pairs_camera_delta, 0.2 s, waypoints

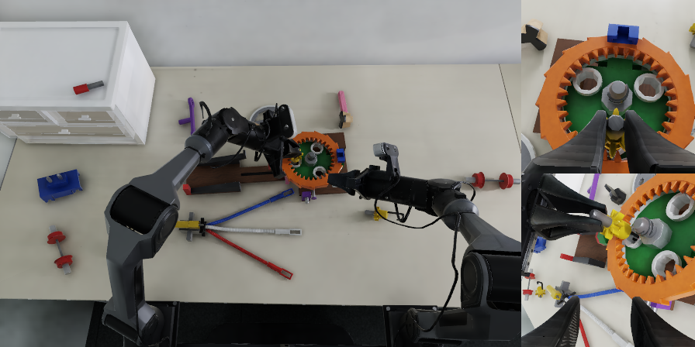R 173 12 880, -78 -15 60, 60 5 80, 34. L 82 -56 933, 71 18 68, 15 91 -40, 12. Camera 989, -4 -37 -93

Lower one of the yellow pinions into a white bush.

R: position x=+0 y=+0 z=+0 rotation rx=+0.1 ry=+0.1 rz=-0.1 grip=+1 | L: position x=+0 y=+3 z=+7 grip=-12
